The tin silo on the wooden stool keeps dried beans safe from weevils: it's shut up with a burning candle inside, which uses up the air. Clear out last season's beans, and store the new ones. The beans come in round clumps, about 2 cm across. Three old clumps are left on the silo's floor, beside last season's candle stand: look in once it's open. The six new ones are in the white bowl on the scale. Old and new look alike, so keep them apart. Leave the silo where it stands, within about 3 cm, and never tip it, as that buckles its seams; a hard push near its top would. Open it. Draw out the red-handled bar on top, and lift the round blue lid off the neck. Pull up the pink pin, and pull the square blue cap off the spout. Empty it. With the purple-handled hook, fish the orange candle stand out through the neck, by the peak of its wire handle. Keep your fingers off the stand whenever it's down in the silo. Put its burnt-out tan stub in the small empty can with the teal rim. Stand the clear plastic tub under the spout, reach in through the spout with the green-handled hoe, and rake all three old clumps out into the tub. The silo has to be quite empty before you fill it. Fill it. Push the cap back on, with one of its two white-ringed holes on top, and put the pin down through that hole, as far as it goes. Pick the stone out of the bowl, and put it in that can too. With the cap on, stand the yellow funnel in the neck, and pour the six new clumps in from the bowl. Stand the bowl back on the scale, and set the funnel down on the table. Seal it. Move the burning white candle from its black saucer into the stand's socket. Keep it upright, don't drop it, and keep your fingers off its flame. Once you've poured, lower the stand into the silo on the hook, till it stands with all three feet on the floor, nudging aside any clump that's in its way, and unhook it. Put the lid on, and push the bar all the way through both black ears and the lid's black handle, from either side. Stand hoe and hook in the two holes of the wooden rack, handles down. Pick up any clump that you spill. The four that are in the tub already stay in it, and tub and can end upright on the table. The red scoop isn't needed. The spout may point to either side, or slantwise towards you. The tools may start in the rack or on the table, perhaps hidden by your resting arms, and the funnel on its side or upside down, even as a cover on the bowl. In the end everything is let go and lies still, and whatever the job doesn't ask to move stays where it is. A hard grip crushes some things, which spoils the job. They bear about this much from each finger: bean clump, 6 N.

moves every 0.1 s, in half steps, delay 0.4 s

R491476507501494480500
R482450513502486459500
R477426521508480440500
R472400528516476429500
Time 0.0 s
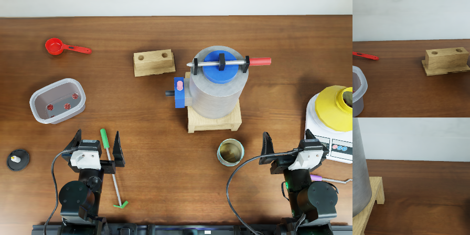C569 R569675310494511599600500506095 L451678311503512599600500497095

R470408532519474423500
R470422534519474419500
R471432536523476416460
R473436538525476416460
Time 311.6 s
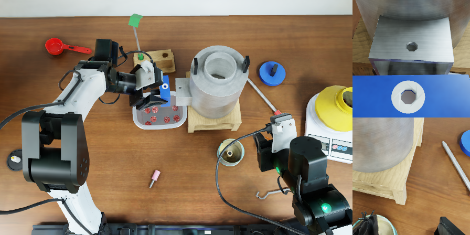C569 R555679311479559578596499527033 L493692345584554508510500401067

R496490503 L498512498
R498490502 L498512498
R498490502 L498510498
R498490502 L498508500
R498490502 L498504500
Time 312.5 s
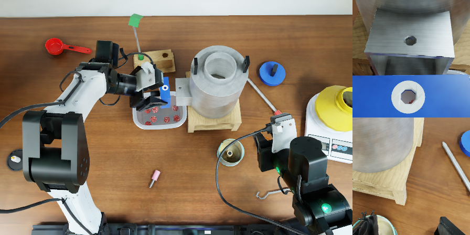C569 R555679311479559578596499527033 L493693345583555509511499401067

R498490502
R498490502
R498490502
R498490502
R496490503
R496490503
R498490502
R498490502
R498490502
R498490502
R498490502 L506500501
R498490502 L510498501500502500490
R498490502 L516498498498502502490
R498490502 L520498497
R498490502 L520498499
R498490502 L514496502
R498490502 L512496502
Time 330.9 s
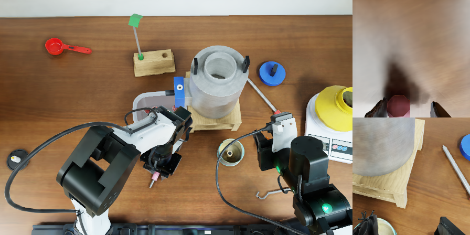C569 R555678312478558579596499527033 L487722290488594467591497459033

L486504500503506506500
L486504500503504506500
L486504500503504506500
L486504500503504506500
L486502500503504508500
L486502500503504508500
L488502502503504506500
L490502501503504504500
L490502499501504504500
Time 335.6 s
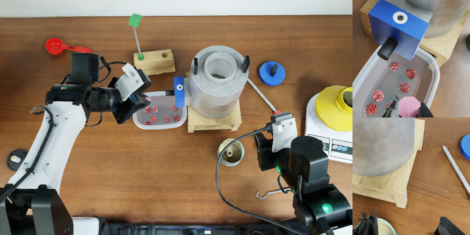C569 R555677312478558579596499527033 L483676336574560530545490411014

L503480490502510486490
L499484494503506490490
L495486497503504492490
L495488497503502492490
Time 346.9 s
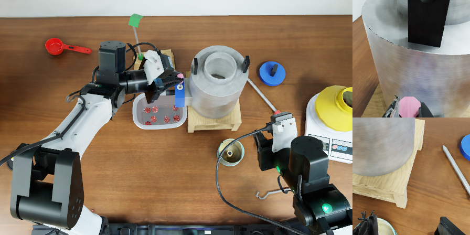C569 R555677312478558579596499527034 L504672346590534528530499405014

L498514500
L498520500496500503490
L498520498
L498520498
L498520498
L498520498
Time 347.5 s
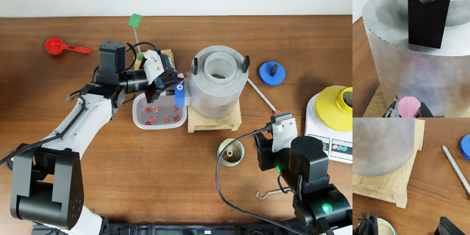C569 R555677312478558579596499527034 L504672346590533528530500405014

L498520498
L498520498
L498518498
L498516500
L498514502
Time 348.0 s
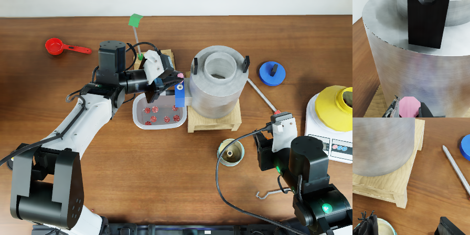C569 R555677312478558579596499527034 L504672346590533528530500405014

L498512502
L498512502
L498512502
L498512502
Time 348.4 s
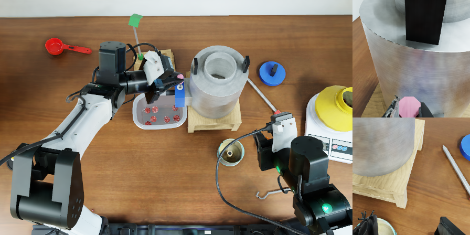C569 R555677312478558579596499527034 L504673346590534528530500405014

L498512502
L498512502
L498512502
L498508502
L500504500
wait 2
L498506502
L498510502498498502490
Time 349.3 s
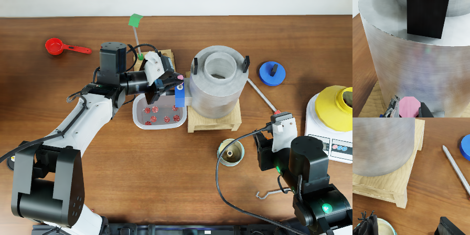C569 R555677312478558579596499527034 L504674346590534527530498405014

L500514502496498503490
L500516502
L500516502496500503490
L500516502
L503514504496500503490
L503514504
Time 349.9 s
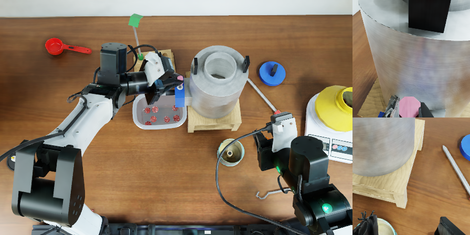C569 R555677312478558579596499527034 L504676346589535527530497405014

L500500500500500500490
L500500500
hold
hold
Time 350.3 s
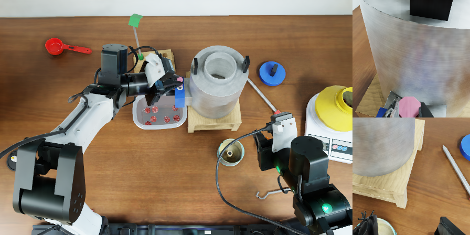C569 R555677312478558579596499527034 L504677346589536527530497405014

L500502500
L500506500498500500490
L500510500
L500514500496500503490
L500518500
L502520502494500503490
L502520500494500503490
L502520502
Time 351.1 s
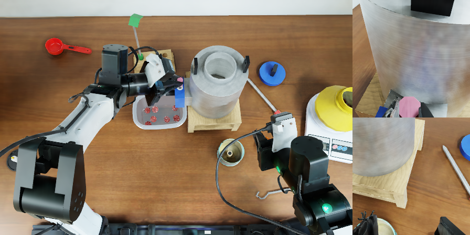C569 R555677312478558579596499527034 L504678346589537527530496405014

L502518502496500503490
L502518502494500503490
L502512500
L502510502
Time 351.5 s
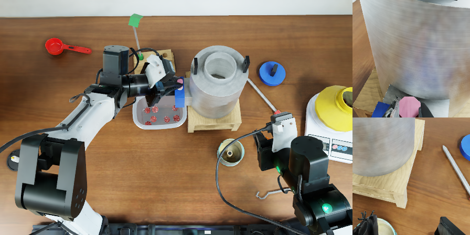C569 R555677312478558579596499527034 L504681346589538526530495405014

L502510502
L502510502
L502510502
L502510502
L502510502
L502510502
L500500500500500500490
hold
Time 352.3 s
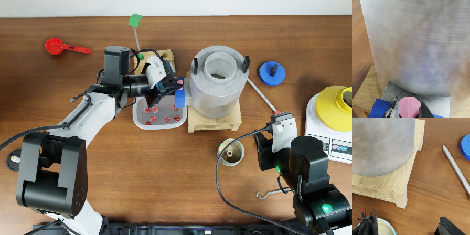C569 R555677312478558579596499527034 L504682346589538525530494405014

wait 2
R534484513494512499500 L500500500500500500521
R568470527487524496500 L500500500500500500521
R595446541480536499500 L500500500500500500516
R601428546480538501500 L500490502
R606424548478546505500 L502486502
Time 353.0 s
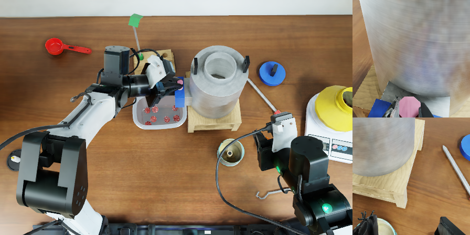C569 R556678312480559578597499526034 L504682346589539525530493405017

R607428546477550509500 L502484502506502497500
R607438546475558512540 L502484502506502497500
R607450546474564514540 L502484502506502497500
R607460546478570513540 L479476493506502497500
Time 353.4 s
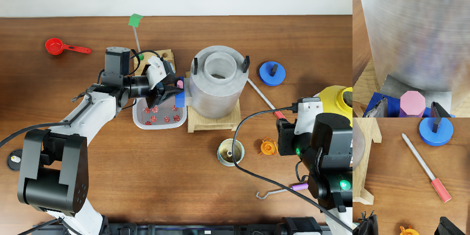C569 R574671318499572570600500501034 L504684346588540525530491405033

R611472545479574509522 L456468486506502497500
R615496542481578507511 L441460482506502497500
R617512544480582503500 L432454487512498498500
R615542540484576500500 L455452496518500497500
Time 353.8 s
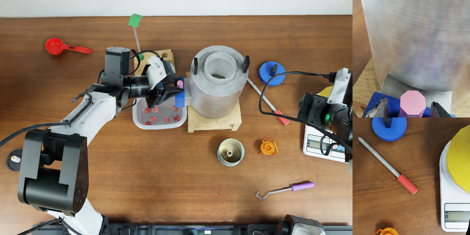C569 R590664325512585552595505470084 L504684346588540524530492405033

R612562539490568497500 L480444499522504495500
R594568523495552495500 L494450499519504493500
R577562513499538494500 L494454501515502494500
R547534502501522494500 L494454503515502494500
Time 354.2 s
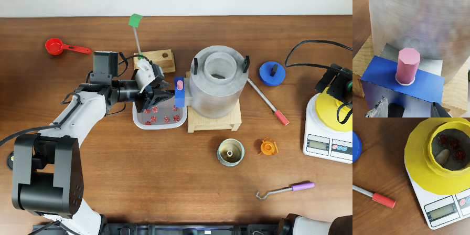C569 R606667333524591533578502437094 L495684342587543523531487406033

R527528488495514497500 L494454503515502494500
R514522486494508499500 L494454503515502494500
R512518488494506499500 L494456503513502494500
R512518488494506499500 L494456503513500494500
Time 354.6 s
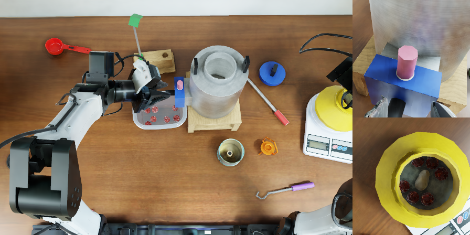C569 R618676338532591527563501422094 L495684342588543522530488405033

R511518490494506499500 L494454503513500494500
R511518490494506499500 L494456503513500494500
R511518490494506499500 L494454503513500494500
R511518490494506499500 L494456503513500494500
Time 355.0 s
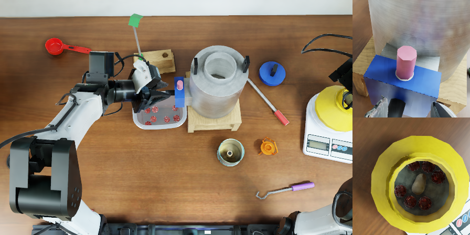C569 R619677338532591527562501422094 L495684342588542522529489405033

R511518490494506499500 L495456505513500494500
R509516491496504499500 L494456503513500494500
R509512491 L494454503513500494500
R507512491 L494456503513500494500
R507508491 L495456505513500494500
R507510491 L495454505513500494500
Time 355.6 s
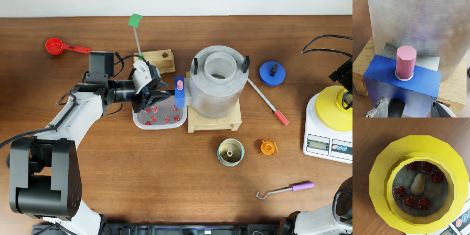C569 R619677338532591526561501421094 L495684342588542522529489405033

R507510491 L494454503513500494500
R507508491 L495456505513500494500
R507506491 L495456505513500494500
R507506493 L494456503513500494500
R507506493 L494456503513500494500
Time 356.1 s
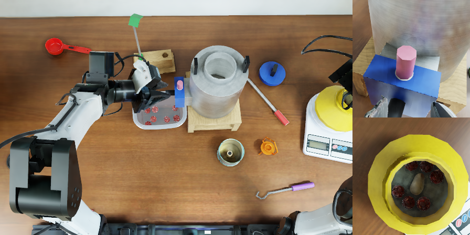C569 R619678337532591525561500421094 L495684342588542522529489405033

R507506493 L494456503513500494500
R507506493 L495454505513500494500
R507506493 L494454503513500494500
R505506493 L494462503511500494500
R503506495 L495468505509500495500
R502504498 L495472505507500495500
L495472505507500495500
L495472505507500495500
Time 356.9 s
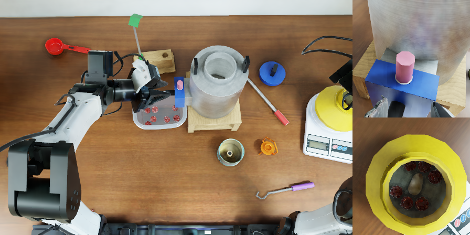C569 R620678337533591525561500421094 L495682342588541523529490405033

L495472505507500495500
R508518501 L497472505508500497500
R514532502 L495474505508500497500
R516542502 L495472505508500497500
R512542502 L497474505508500497500
R509536505 L497472505510500497500
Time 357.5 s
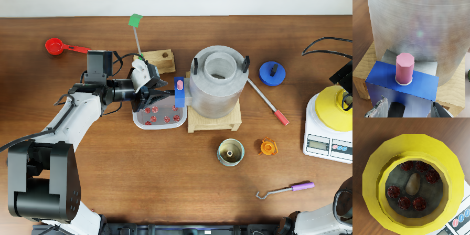C569 R620679337533591525560500420094 L495681342588541523529490405033

R503524504 L495474505508500497500
R501518504 L495474505508500497500
R501518504 L495474505510500497500
R501520506 L497472505510500497500
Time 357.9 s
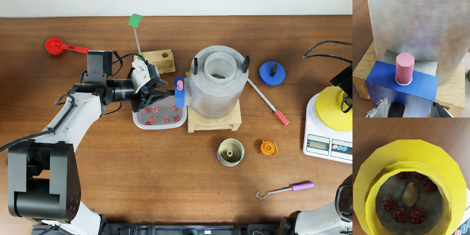C569 R623685337534591524558500419094 L495681342588541523529490405033

R501524504 L497474505508500497500
R501522506 L495474505508500497500
R501520504 L495474505508500497500
R499514504 L497474505508500497500
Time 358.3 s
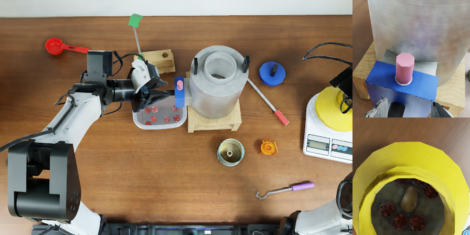C569 R624687338535591524558499419094 L495681342588541523529490405033

R496510503 L497474505510500497500
R496506503 L495472505510500497500
R496506503 L497474505508500497500
R494506503 L497474505508500497500
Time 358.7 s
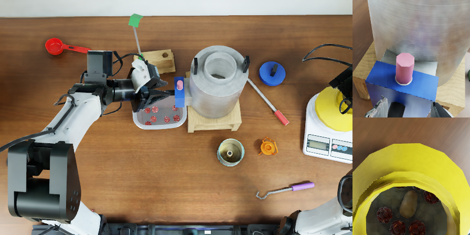C569 R625690338535591524558499419094 L495681342588541523529490405033

R494506503 L495474505508500497500
R494506503 L495474505508500497500
R494506503 L497474505508500497500
R494506503 L497474505508500497500
R494506503 L495474505508500497500
R494504503 L495474505508500497500
R494504503 L495474505508500497500
R494504503 L495474505508500497500
R494502503 L497474505508500497500
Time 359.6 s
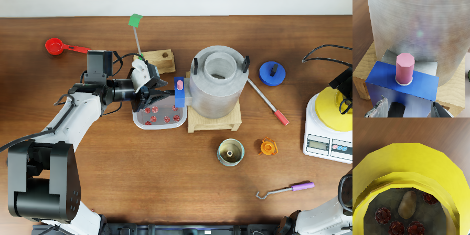C569 R625690338535591524559499419094 L495681342588541523529490405033

R494502503 L497474505508500497500
R494504503 L499478504508500497500
R496502503 L499482504506500497500
R494502503 L499484504
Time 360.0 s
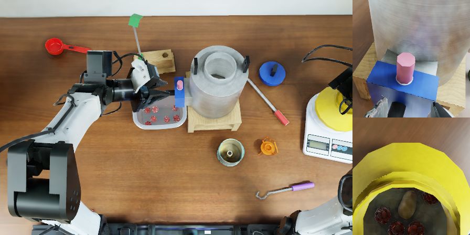C569 R625690338534591524559499419094 L494681342588541523529491405033

R494502503 L499484504
R496502503 L499484504
R496502503 L499484504
R496502503 L501486504
R496502503 L501488504
R496502503 L501488504
R496502503 L501488504
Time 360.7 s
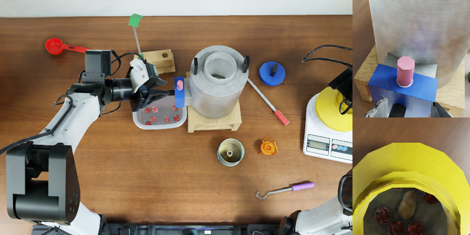C569 R625690338534591524559498419094 L494680342589540524529492405033

L501488504
L501488504
L501488504
R498500500500500500460 L501488504
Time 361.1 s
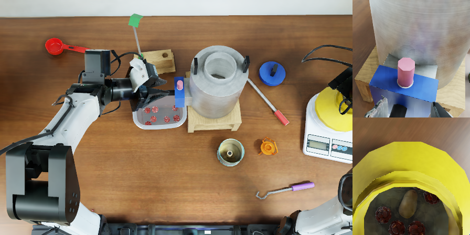C569 R625691338533591524560499420094 L494680342589539524529492405033

R500500500500500500460 L500490502
R500498500500500500460 L500492502
R500498500500500500460 L500496502
R500498500500500500460
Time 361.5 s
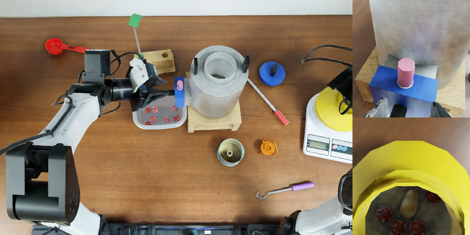C569 R625691339533591524560499420074 L494679342589539524529493405033

R500500500500500500460
hold
hold
R500490500
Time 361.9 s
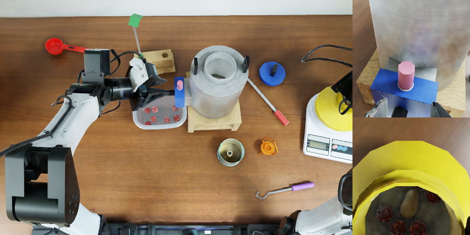C569 R625691339533591524560499420069 L494678342589539524529493405033

R500480500
R500470500
R501460504
R503452508
R506446513505500495490
R508432515507500495490
R508420515509500495490
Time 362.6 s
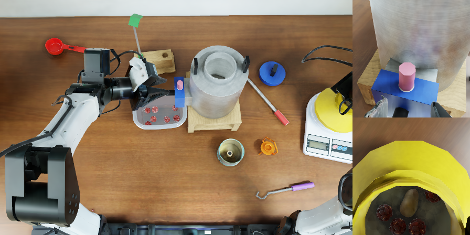C569 R624690337532592521560498420069 L494678342589539524529494405033

R508408517509500495490
R508404517509500495490
R508422517511500492490
R508450515511500494490
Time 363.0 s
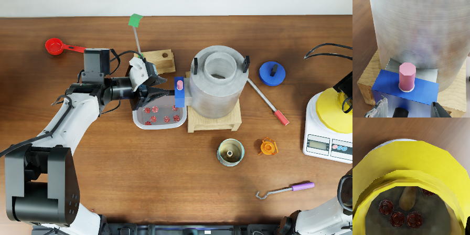C569 R624685337531593520560497420069 L494678342589539524529493405033

R505470507507500495490
R503470508505500495490
R505470507505500495490
R505470507507500495490
